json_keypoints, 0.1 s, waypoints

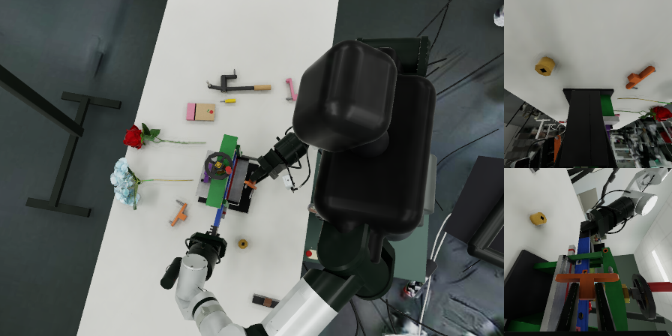R 232 29 188, 61 77 -20, 27 3 96, 20. L 326 238 149, -1 -50 -87, 100 -1 -1, 22. Camera 198 234 1250, 5 -22 -97, -98 -22 0
{"right": {"points": [159.2, -63.4, 212.0, 226.7, 28.3, 169.2, 237.6, 29.5, 207.6]}, "left": {"points": [327.3, 297.8, 253.3, 347.1, 237.7, 149.2, 305.1, 238.1, 149.4]}}

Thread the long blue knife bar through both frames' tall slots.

{"right": {"points": [159.1, -63.1, 211.7, 229.2, 29.1, 178.7, 234.6, 29.7, 197.9]}, "left": {"points": [326.5, 283.6, 252.1, 335.2, 223.4, 148.2, 315.2, 223.7, 148.3]}}
